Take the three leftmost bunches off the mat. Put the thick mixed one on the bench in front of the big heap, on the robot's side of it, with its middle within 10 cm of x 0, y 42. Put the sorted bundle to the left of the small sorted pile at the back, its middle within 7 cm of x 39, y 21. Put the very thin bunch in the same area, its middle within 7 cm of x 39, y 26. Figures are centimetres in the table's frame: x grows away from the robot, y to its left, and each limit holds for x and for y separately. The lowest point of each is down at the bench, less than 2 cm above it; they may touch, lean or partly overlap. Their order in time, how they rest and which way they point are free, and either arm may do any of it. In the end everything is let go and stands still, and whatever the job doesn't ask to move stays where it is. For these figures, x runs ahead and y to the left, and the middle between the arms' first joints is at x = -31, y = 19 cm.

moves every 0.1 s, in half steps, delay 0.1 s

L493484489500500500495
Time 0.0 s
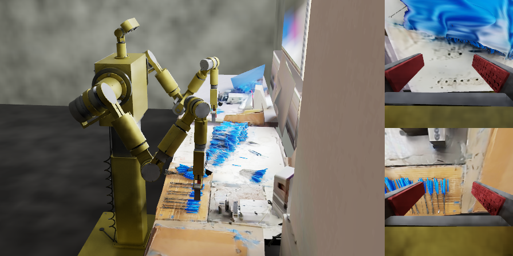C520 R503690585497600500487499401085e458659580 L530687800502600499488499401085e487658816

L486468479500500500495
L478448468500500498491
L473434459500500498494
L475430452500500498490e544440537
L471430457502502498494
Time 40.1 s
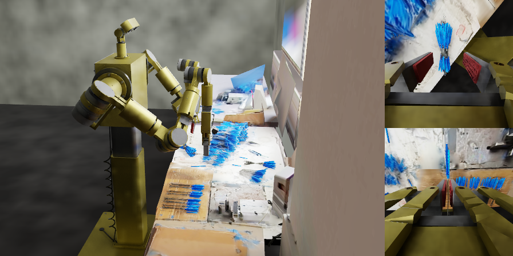C520 R513673649500600500487501401006e481636605 L490682739486599491415484449057e495650797

R541522558510500495500e502496514
R554528573511502493500e502496520
R565532583513500489500e502496522
R578536586514500484500e503494524
R586536587512498483500e503494526
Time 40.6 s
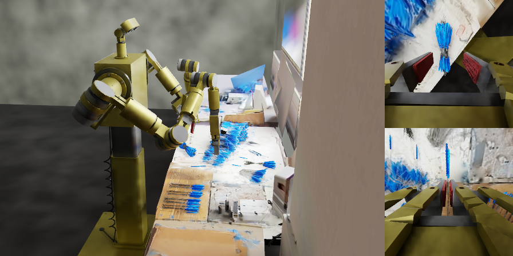C520 R528680669509599512488513402006e482635609 L490682739486599491415484449057e495650797

R594536582510496479500e503492530
R599534578509496475500e501492528
R600532572507494473500e501492528
R595526562505492473500e501492528
R591520556503490474500e499492528
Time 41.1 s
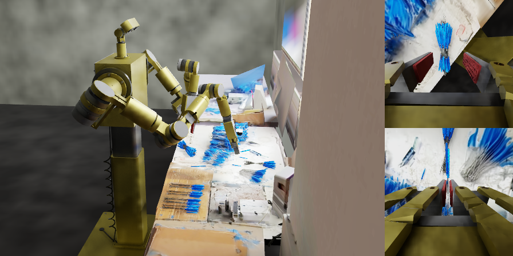C520 R555689691531592522497525403006e482633616 L490682739486599491415484449057e495650797

R586514549501488472500e499492526
R575508544501488474500e498492522
R560506534500490478500e500492520
R547504527498492482500e500494518
R534502520498492486500e500496514
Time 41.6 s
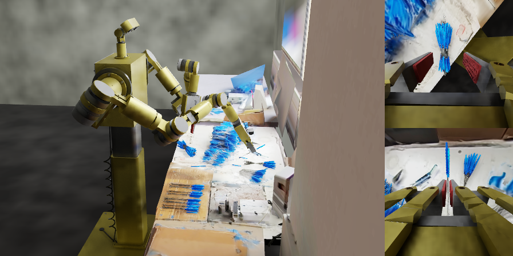C520 R576692703550582528513525404006e482631622 L490682739486599491415484449057e495650797

R519500510499496492500e499498506
R506500501e500498502
hold
hold
hold
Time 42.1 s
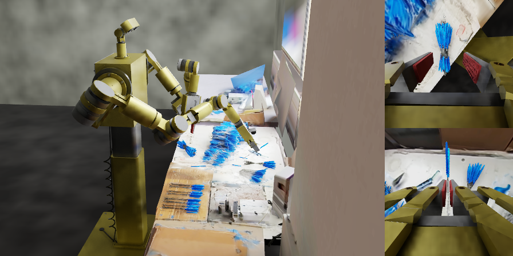C520 R580692705553580528517523404006e482630624 L490682739486599491415484449057e495650797

hold
R502512500
R506524499
R504522500
R504522502e490516517
R506526501e488518519
R504522502
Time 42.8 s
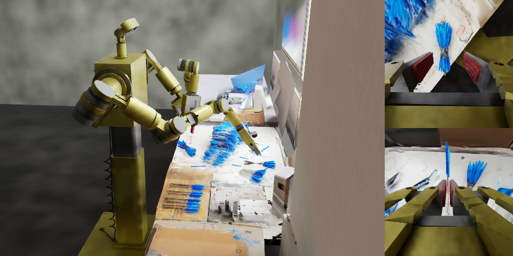C520 R582697705553580528517523404006e481632626 L490682739486599491415484449057e495650797

R504524500
R506526499
R504522500
R504516500
R504514500
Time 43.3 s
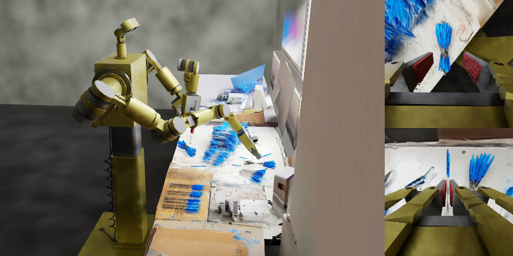C520 R583703705553580529517523404006e480633628 L490682739486599491415484449057e495650797

R502508500500498500515
R500502498500498500515
R500500500500500500511
hold
hold
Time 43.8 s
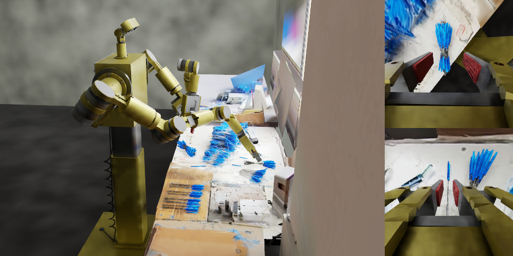C520 R583705705553580529517523404019e480632628 L490682739486599491415484449057e495650797

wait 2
R496478496
R489454493
R472434487
R455424479e496528460
R453430477e493530469
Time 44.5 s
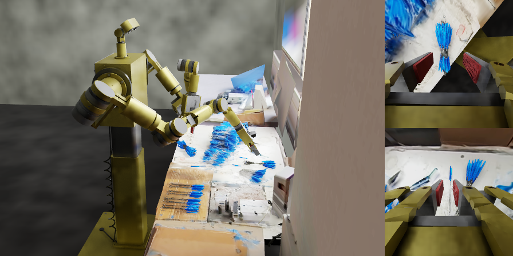C520 R578694703553580529517523404019e481633623 L490682739486599491415484449057e495650797

R453438477
R474466487
R496492498
hold
hold
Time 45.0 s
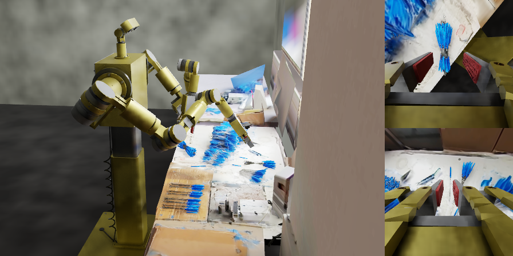C520 R571683700553579529518523404019e480637617 L490682739486599491415484449057e495650797

hold
hold
hold
hold
hold
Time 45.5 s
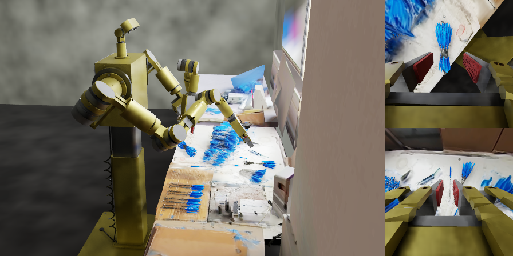C520 R571683700553579529518523404019e480637617 L490682739486599491415484449057e495650797

hold
hold
hold
hold
hold
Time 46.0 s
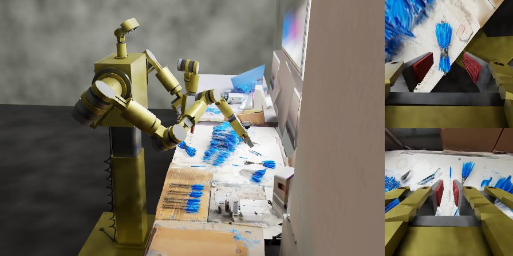C520 R571683700553579529518523404019e480637617 L490682739486599491415484449057e495650797

done
